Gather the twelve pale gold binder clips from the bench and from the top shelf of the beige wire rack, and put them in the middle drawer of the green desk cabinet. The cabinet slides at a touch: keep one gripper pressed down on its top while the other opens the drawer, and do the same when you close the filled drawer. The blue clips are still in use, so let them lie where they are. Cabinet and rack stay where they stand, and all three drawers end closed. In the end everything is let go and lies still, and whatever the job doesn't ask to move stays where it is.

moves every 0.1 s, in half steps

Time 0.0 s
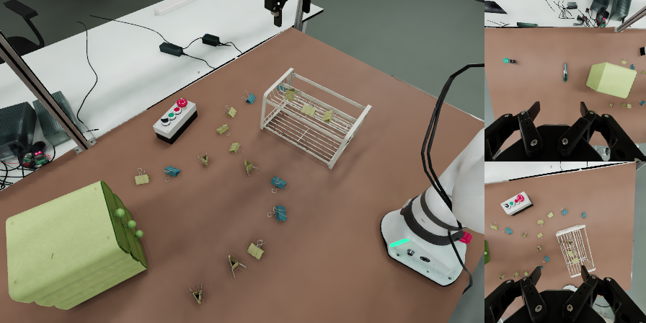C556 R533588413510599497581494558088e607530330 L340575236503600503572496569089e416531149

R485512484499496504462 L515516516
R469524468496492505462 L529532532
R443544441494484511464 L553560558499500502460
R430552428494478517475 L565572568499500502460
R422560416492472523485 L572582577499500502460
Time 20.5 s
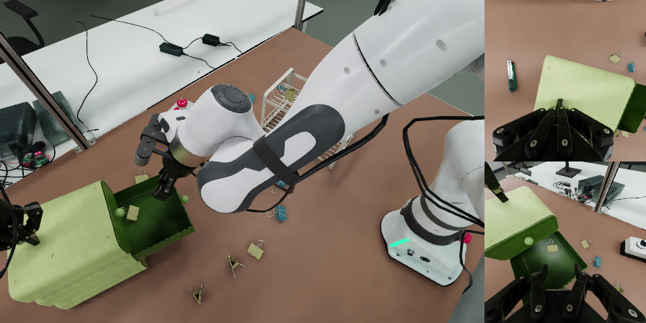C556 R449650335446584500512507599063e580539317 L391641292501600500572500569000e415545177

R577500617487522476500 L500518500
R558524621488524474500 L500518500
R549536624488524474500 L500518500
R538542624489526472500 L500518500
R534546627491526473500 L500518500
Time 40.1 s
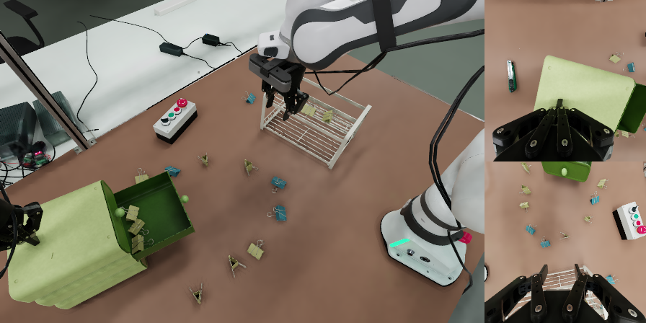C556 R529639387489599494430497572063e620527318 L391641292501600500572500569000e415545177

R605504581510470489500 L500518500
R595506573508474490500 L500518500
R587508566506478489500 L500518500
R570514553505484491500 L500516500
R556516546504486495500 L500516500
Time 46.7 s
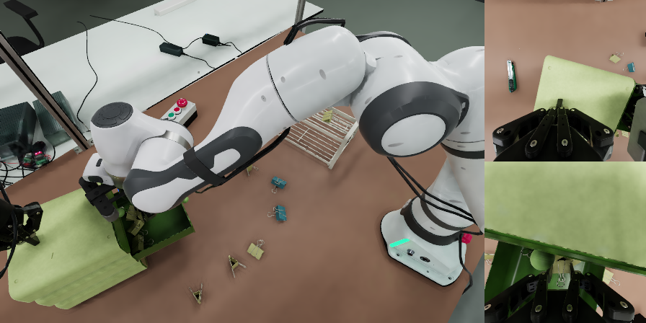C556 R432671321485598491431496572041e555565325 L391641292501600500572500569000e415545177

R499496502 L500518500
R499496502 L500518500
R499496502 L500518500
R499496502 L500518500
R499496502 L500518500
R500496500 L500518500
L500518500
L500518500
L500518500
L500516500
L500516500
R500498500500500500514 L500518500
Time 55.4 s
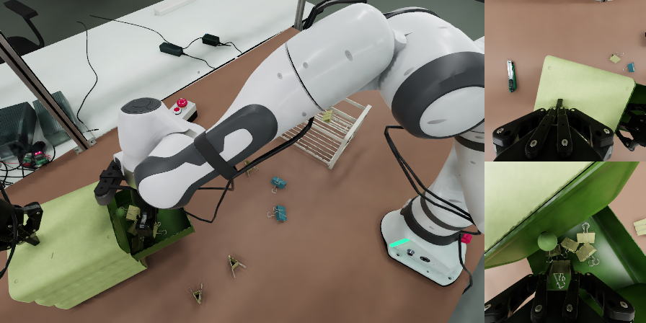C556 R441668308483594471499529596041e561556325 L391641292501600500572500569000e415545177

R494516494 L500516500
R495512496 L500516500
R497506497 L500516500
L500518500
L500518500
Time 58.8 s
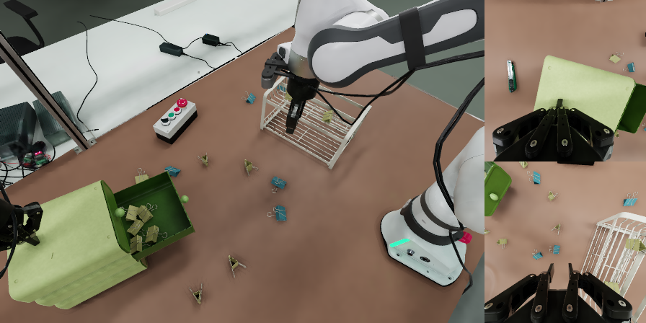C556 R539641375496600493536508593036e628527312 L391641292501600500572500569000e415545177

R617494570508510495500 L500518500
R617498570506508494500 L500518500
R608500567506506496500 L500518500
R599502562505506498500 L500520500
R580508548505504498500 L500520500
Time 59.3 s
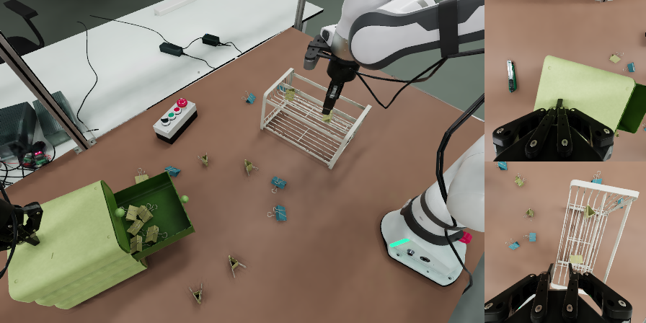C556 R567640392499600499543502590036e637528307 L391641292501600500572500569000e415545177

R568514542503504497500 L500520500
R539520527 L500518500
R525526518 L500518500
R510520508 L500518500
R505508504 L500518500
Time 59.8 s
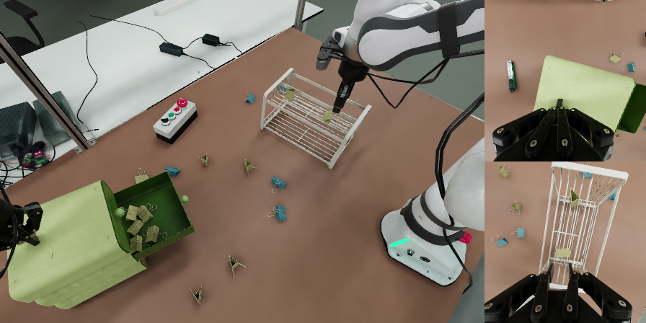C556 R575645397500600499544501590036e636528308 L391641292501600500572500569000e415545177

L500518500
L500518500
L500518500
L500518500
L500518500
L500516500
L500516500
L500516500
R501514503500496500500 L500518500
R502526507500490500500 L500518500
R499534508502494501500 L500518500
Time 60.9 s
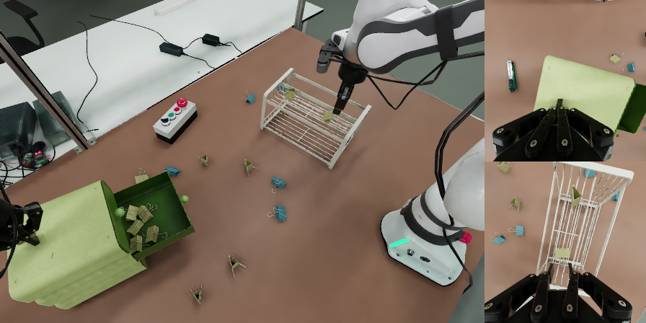C556 R576648398500600500541500591036e636528308 L391641292501600500572500569000e415545177

R498532506 L500518500
R497520501 L500518500
R497514501 L500518500
R497508503500500500464 L500518500
R497506501500500500464 L500518500
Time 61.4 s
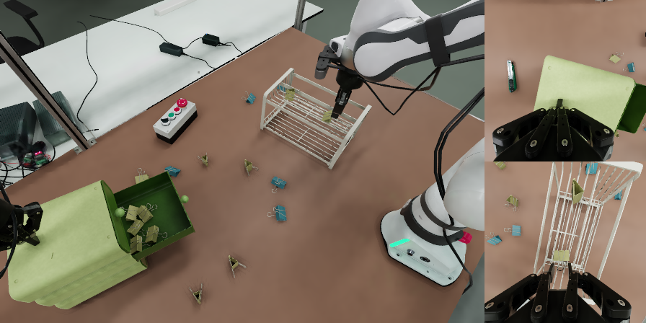C556 R576652398500600500540500591029e634527311 L391641292501600500572500569000e415545177

R497502501500500500466 L500518500
R499502502500500500477 L500518500
R499502502500500500485 L500518500
R499502502500500500485 L500518500
R499502502500500500485 L500520500
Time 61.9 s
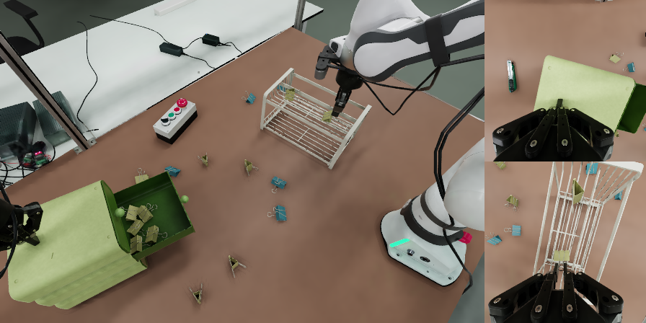C556 R576652398500600500540500592015e634527311 L391641292501600500572500569000e415545177

L500520500
L500518500
L500518500
L500518500
R485484495 L500518500
R471466487 L500518500
R429456466500494500490 L500518500
R402462447497490501490 L500518500
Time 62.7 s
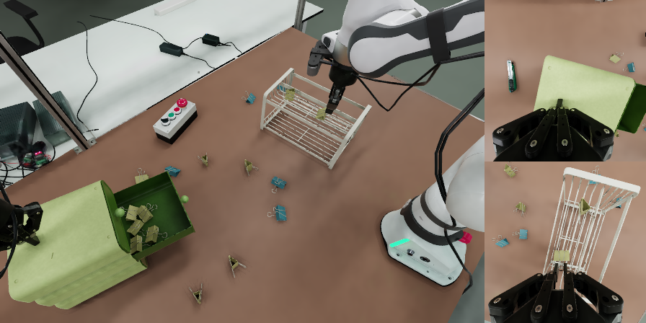C556 R566646394500600501537499593015e633527310 L391641292501600500572500569000e415545177

R380478437498488499490 L500518500
R377486440498486499490 L500518500
R374488442498484499490 L500518500
R375490440497484501490 L500518500
R377490440498484499490 L500518500
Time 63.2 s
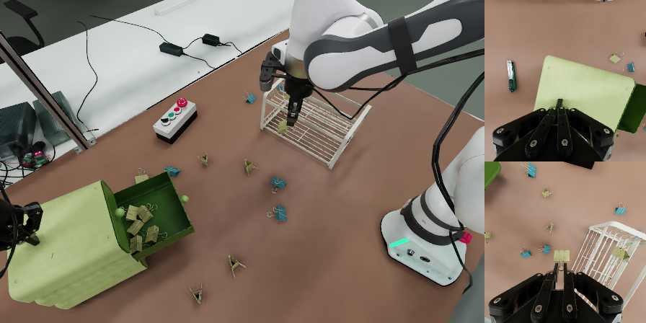C556 R534643379500600500523500597015e623527316 L391641292501600500572500569000e415545177

R375492440498484499490 L500518500
R373492439498484499490 L500516500
R375492440498482499490 L500516500
R377490440498482499490 L500518500
R375488440500482500490 L500518500
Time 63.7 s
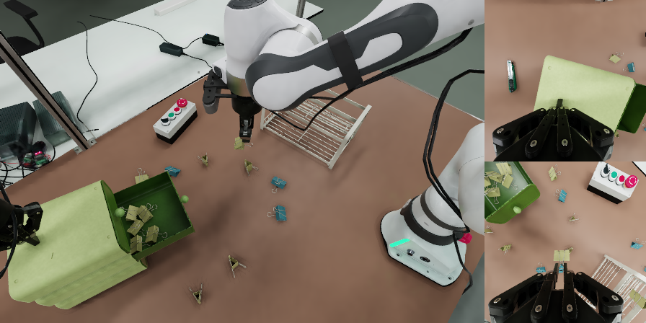C556 R501642363500600500506500600015e604530322 L391641292501600500572500569000e415545177

R376490442500482500490 L500518500
R377490440499482497490 L500518500
R376490442499482497490 L500518500
R374490442501482498490 L500518500
R376498442500484500490 L500518500
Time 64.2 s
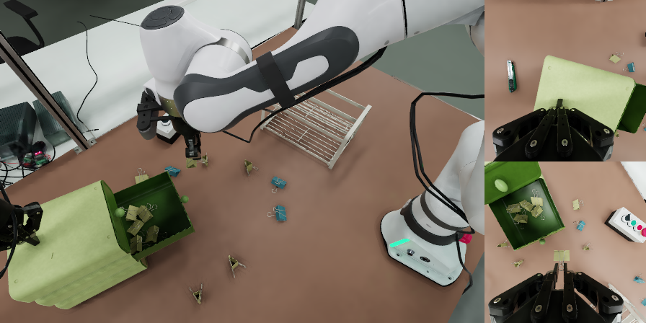C556 R469642348500600501489499599015e582540326 L391641292501600500572500569000e415545177

R377506440498486499490 L500518500
R381528446498486499490 L500518500
R385544448499486497490 L500518500
R414564460501488498490 L500518500
R439570474501492498490 L500518500
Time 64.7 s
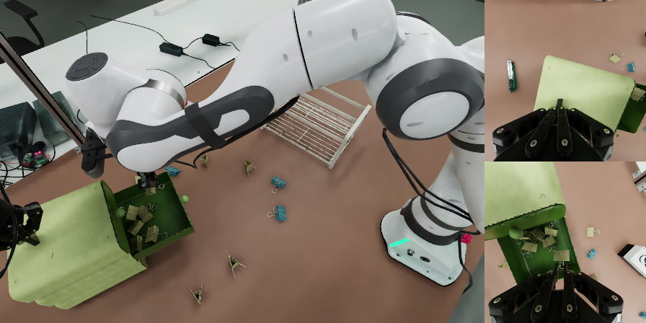C556 R442655335501600500477500597015e559560327 L391641292501600500572500569000e415545177

R472558490 L500518500
R485544495 L500518500
R497526497 L500520500
R499520497 L500520500
R499512497 L500520500
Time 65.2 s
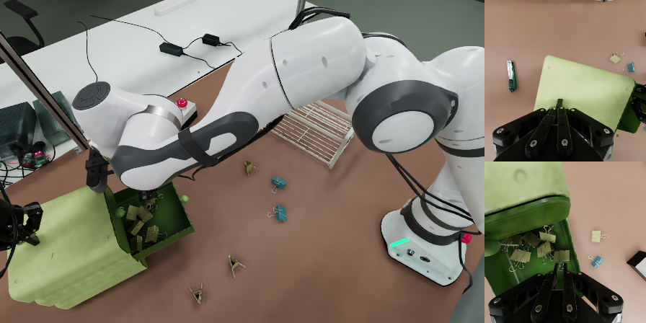C556 R439667334501600500476500597015e554567327 L391641292501600500572500569000e415545177

R499508497 L500518500
L500518500
L500518500
L500518500
L500518500
L500518500
L500518500
L500518500
L500518500
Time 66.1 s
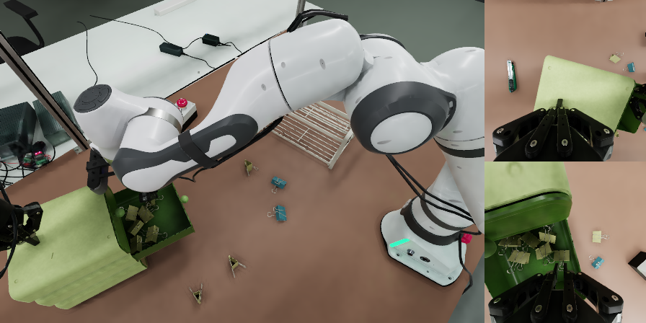C556 R439667334501600501476500597015e554567327 L391641292501600500572500569000e415545177

R500496500497498501514 L500518500
R500496500499498502511 L500518500
R500494500500500500511 L500518500
R501494498 L500516500
R499468502 L500516500
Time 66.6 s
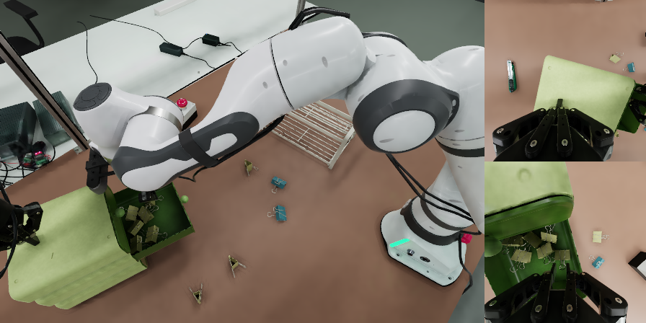C556 R439666333500600500476500597026e555566327 L391641292501600500572500569000e415545177

R498444506 L500516500
R488422521501524504500 L500518500
R478422532501548509500 L500518500
R466470553502560513537 L500518500
R462512557502560513537 L500518500
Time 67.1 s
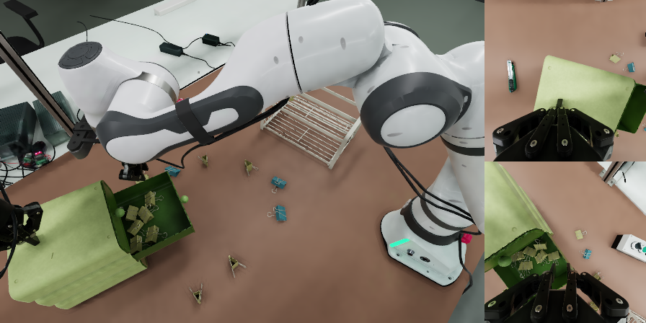C556 R434652342493600502512499599034e556564327 L391641292501600500572500569000e415545177

R459544553501560515535 L500518500
R461546548499560515525 L500518500
R463542542497560514515 L500518500
R465544543496560516505 L500518500
R463554544496560518500 L500518500
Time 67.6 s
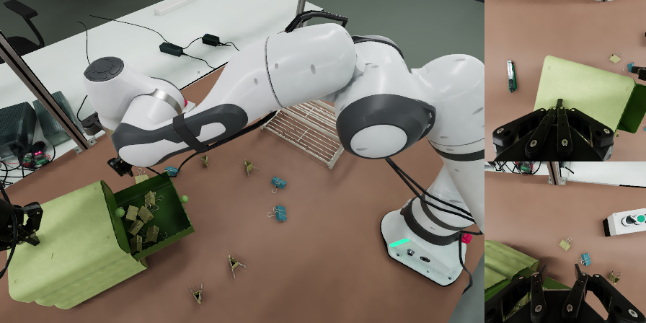C556 R425664354482598507564506577064e552572329 L391641292501600500572500569000e415545177

R463560542494560517500 L500518500
R467564533493552514500 L500518500
R466566528495542513500 L500518500
R476550515497522508500 L500518500
R482536508 L500518500
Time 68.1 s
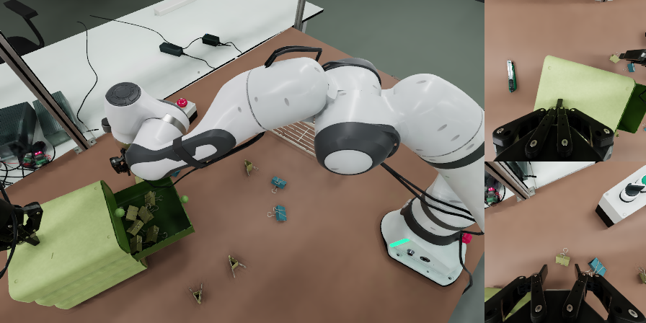C556 R418680361476596510586517548064e547583329 L391641292501600500572500569000e415545177

R490512503 L500518500
R497502503 L500518500
L500518500
L500518500
L500518500
L500518500
L500518500
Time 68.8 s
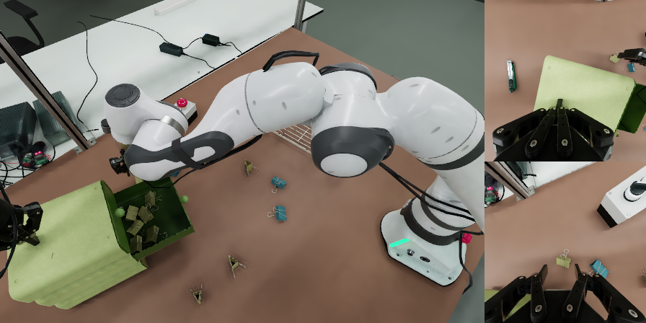C556 R418680361476596510586517549064e547586330 L391641292501600500572500569000e415545177

L500518500
R500516500498498499500 L500518500
R498534499496498499500 L500518500
R490546503 L500518500
R485544505 L500518500
R487532502 L500518500
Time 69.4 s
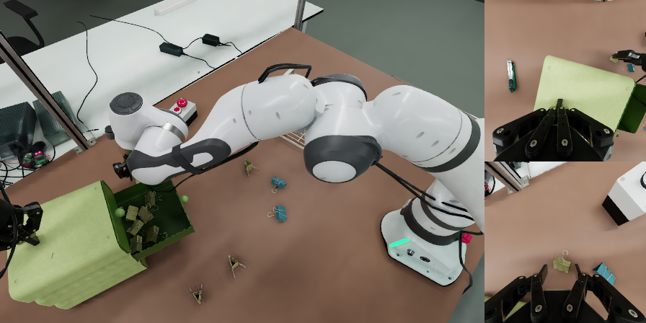C556 R417689362476597508585517549064e545592331 L391641292501600500572500569000e415545177

R491526501 L500518500
R493518502 L500518500
R495514502 L500518500
R496506501498500499460 L500518500
R498502499498500499460 L500518500
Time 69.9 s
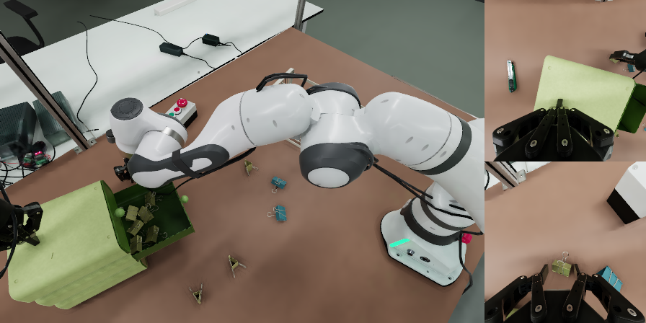C556 R416692362477597508586517549056e544597331 L391641292501600500572500569000e415545177

R497500501500500500460 L500518500
R498502499500500500460 L500518500
R498502499500500500460 L500518500
R498502499500500500460 L500518500
R499502502500500500460 L500518500
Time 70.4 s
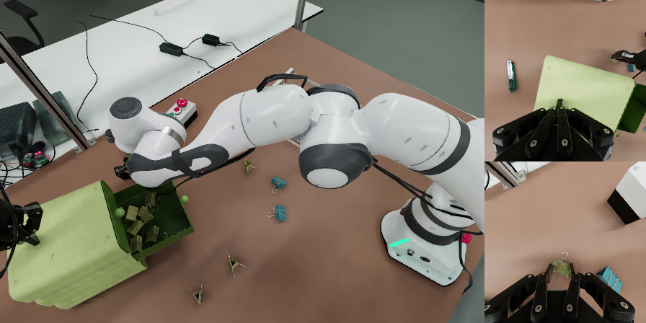C556 R415692362477597507586517549042e544598331 L391641292501600500572500569000e415545177

L500518500
L500520500
L500520500
L500518500
R507476498 L500518500
R514450497 L500518500
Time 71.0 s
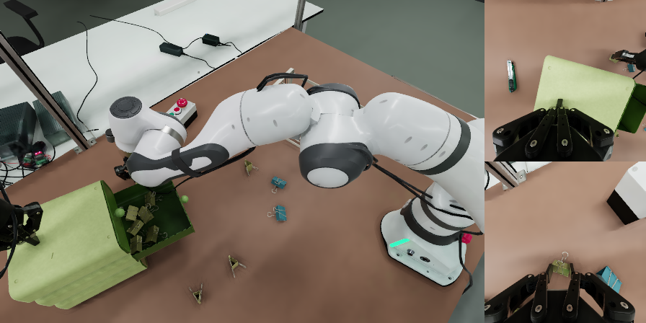C556 R416691362477597507586517549042e545595331 L391641292501600500572500569000e415545177

R524402492 L500518500
R532376488 L500518500
R540368483503510499490 L500518500
R543370482504520499490 L500518500
R550376463506528500490 L500518500
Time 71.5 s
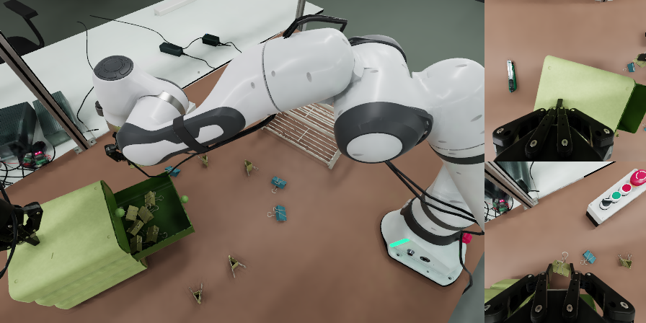C556 R424659358477597511590516541042e553569326 L391641292501600500572500569000e415545177

R557382448506530500490 L500518500
R566432418509530499490 L500518500
R566476394508532501490 L500518500
R557540385509532503490 L500516500
R546564396509530505490 L500516500
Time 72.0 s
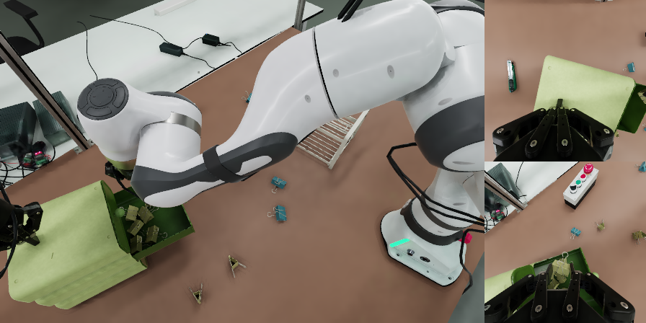C556 R438651333482596523598515516042e565552311 L391641292501600500572500569000e415545177

R538572418508526503490 L500516500
R530564428507520505490 L500518500
R518546451505514504490 L500518500
R512540466503510503490 L500518500
R504528489501506503490 L500518500
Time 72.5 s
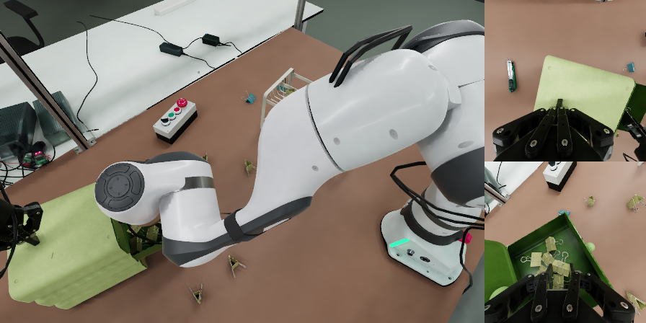C556 R444667318484594529599516503042e564554302 L391641292501600500572500569000e415545177

R501522496501504503490 L500518500
R500514500 L500518500
R499510504 L500518500
R499502504 L500518500
L500518500
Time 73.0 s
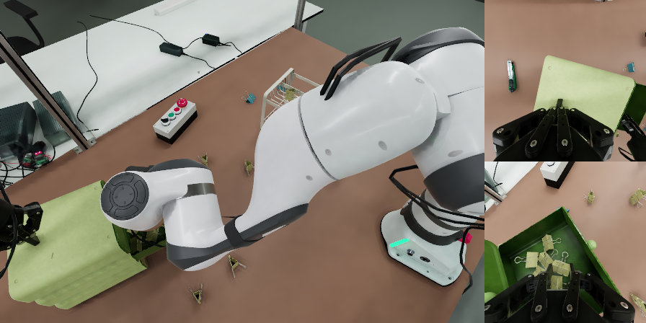C556 R445670318484594530599517502042e563555301 L391641292501600500572500569000e415545177

L500518500
R499496502 L500518500
R499496502 L500518500
L500518500
L500520500
L500520500
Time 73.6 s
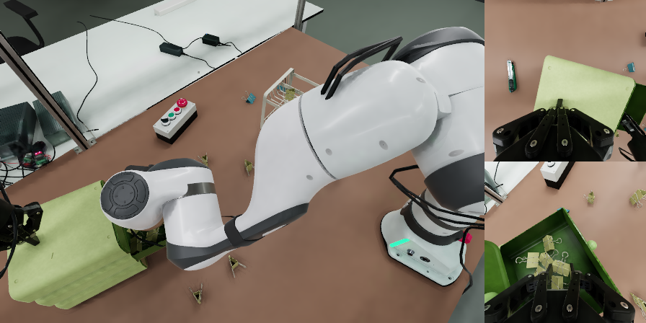C556 R444670318483594530599517501042e563555301 L391641292501600500572500569000e415545177

L500520500
L500518500
L500518500
R501500498500500500514 L500518500
R501498498500500500511 L500518500
R501496498500500500511 L500518500
R501494498500500500506 L500518500
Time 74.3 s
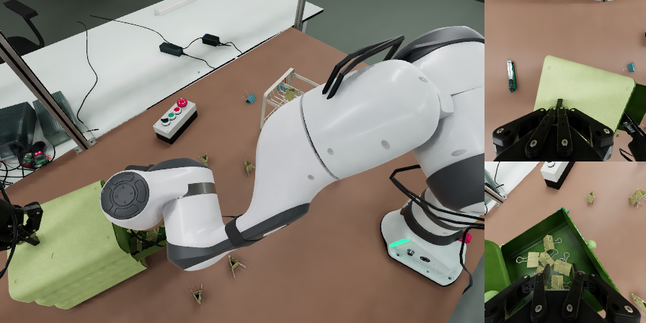C556 R444669318483594530598517501054e564554301 L391641292501600500572500569000e415545177

R507472492 L500518500
R514448486 L500518500
R540418502499500497493 L500516500
R561406524497500497493 L500516500
R584422562495500496494 L500516500
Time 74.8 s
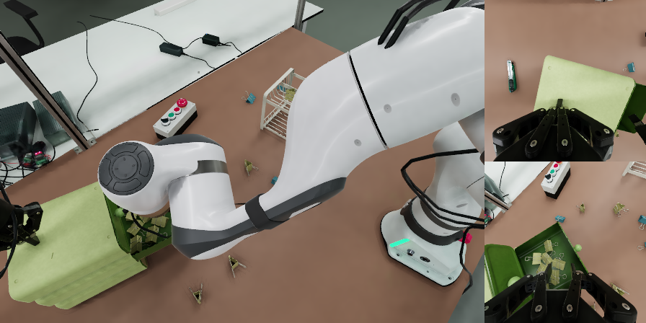C556 R453652320484595528599516500046e574544304 L391641292501600500572500569000e415545177

R593442583493498495500 L500518500
R595470596493498495500 L500518500
R590478599493498495500 L500518500
R590486599491498495500 L500518500
R587488600491498495500 L500518500
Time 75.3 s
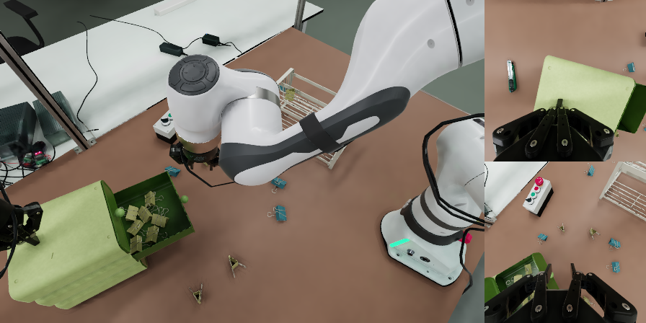C556 R477644345489597522599511500046e593533315 L391641292501600500572500569000e415545177

R588488602491496497500 L500518500
R587488600491496497500 L500518500
R586490602489498496500 L500518500
R586490604489498494500 L500518500
R586490602490498492500 L500518500
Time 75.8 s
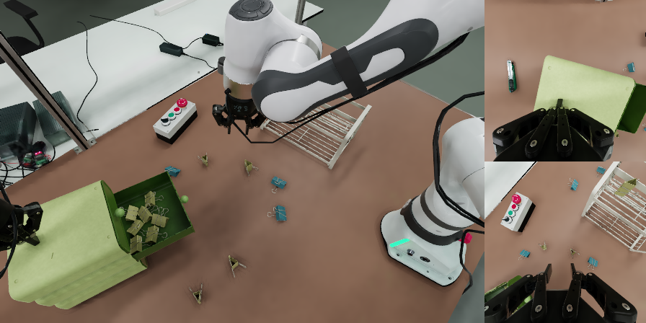C556 R501642373493599513600507500046e607529323 L391641292501600500572500569000e415545177

R586486602491498495500 L500518500
R586488602491498495500 L500518500
R588488602491498495500 L500518500
R586490602491498495500 L500520500
R584488603491498495500 L500520500
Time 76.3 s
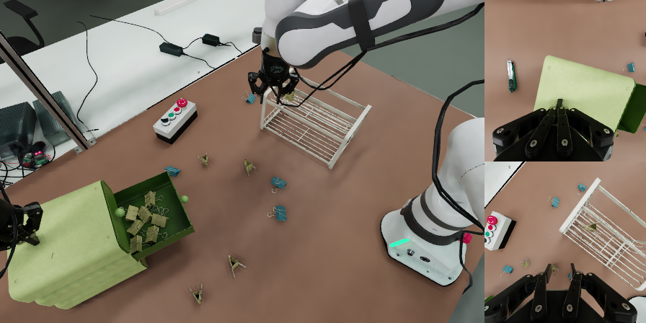C556 R524639400497600505600503501046e613528327 L391641292501600500572500569000e415545177

R578494596493498495500 L500520500
R570500589495498496500 L500518500
R553508570497498497500 L500518500
R546510559496498499500 L500518500
R528518540 L500518500
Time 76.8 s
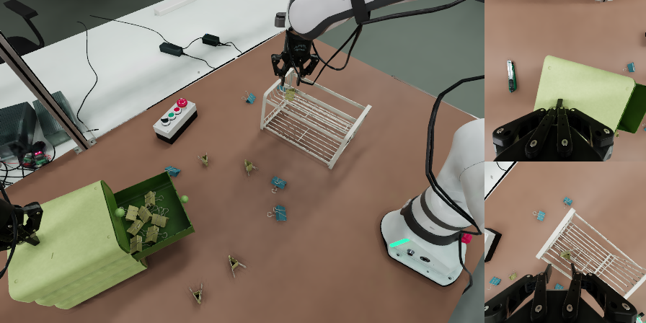C556 R540640419499600501600501502046e610529331 L391641292501600500572500569000e415545177

R516524525 L500518500
R503516510 L500518500
R499506504 L500518500
R499496502 L500518500
L500516500
L500516500
L500516500
L500518500
L500518500
L500518500
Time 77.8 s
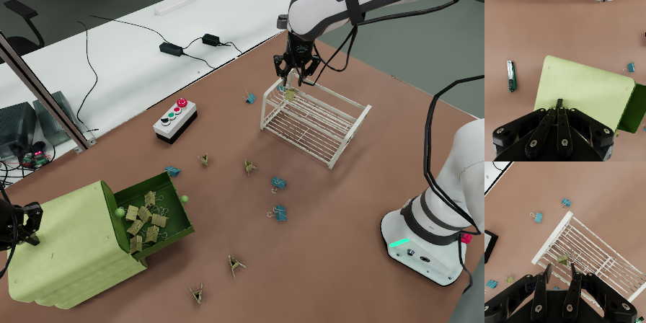C556 R542643421499600500600501502046e608530332 L391641292501600500572500569000e415545177

L500518500
R500512506499504497500 L500518500
R502526511499506497500 L500518500
R500534511 L500518500
R496530505 L500518500
R498518499 L500518500
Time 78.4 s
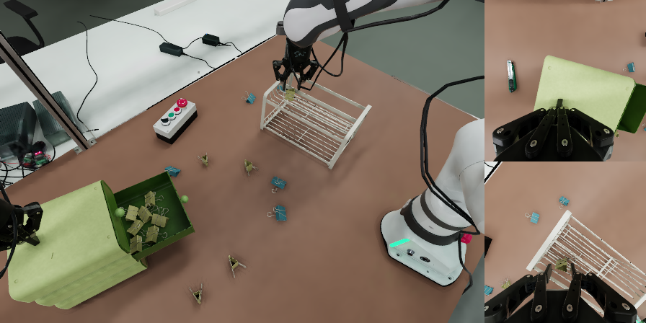C556 R542648422501600500600499499046e604531333 L391641292501600500572500569000e415545177

R500514500 L500518500
R499508502501500503460 L500518500
R497504501501500503460 L500518500
R497502501500500500460 L500518500
R498500499500500500467 L500520500
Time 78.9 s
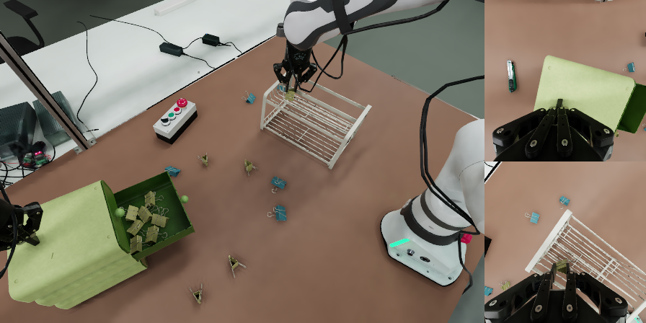C556 R542650422500600500600500500026e603531333 L391641292501600500572500569000e415545177

R498500499500500500474 L500520500
R499500502500500500474 L500520500
R500502500500500500474 L500518500
L500518500
L500518500
L500518500
L500518500
R489482490500502500490 L500518500
R480464478 L500518500
R455456443500508500490 L500516500
